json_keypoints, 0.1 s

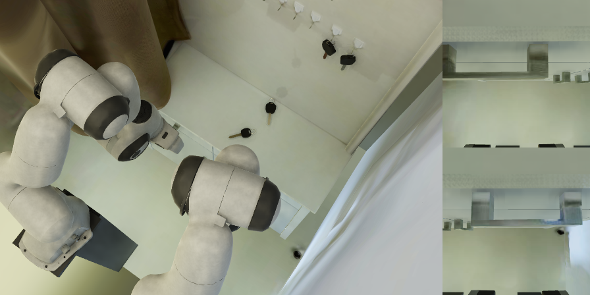R 370 -155 128, 10 0 -99, 0 -100 0, 29. L 368 177 128, 10 0 -99, 1 -100 0, 29. Camera 45 -295 1781, 24 16 -96, 57 -82 0
{"right": {"points": [357.6, -154.3, 246.9, 369.9, -130.2, 127.5, 369.9, -179.1, 127.6]}, "left": {"points": [356.3, 176.7, 247.3, 368.7, 152.3, 127.9, 368.3, 201.3, 127.9]}}

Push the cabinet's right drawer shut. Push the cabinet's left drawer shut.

{"right": {"points": [352.9, -154.2, 294.7, 357.2, -109.5, 174.7, 357.3, -199.3, 174.8]}, "left": {"points": [353.4, 176.1, 294.2, 358.3, 130.7, 174.3, 357.6, 221.2, 174.2]}}
